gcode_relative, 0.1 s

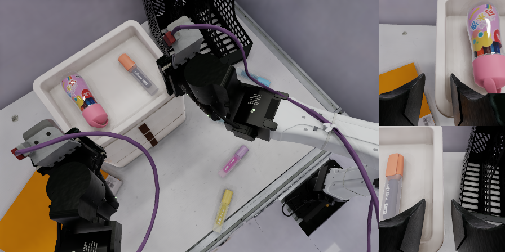R 468 -128 263, 96 2 -27, 1 -100 -4, 36. L 448 135 263, 97 2 -25, 3 -100 1, 36. Camera 211 0 753, 22 -16 -96, -60 -80 -1

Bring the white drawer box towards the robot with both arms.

T1 G91 G1 X-0.6 Y0.3 Z10.3 A0.0 B0.0 C0.0 S36.2
T2 G91 G1 X-0.3 Y0.4 Z10.3 A0.0 B0.0 C0.0 S36.2
